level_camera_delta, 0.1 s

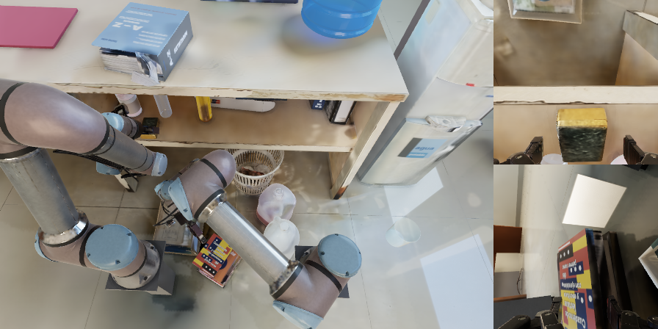R -177 1261 378, 60 43 -67, -31 90 31, 52. L -410 916 735, 2 81 58, -100 0 3, 87. Camera 1362, 2 85 53, 100 -2 0

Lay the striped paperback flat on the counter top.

R500502501500502498499 L500500500500500500501
